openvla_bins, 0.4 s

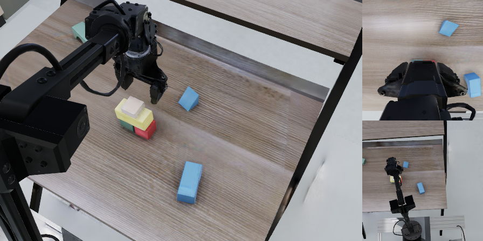R -68 -57 630, 0 53 85, 87 42 -26, 55. Camera 592, 0 -53 -85

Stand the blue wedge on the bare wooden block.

130 130 136 128 129 129 255
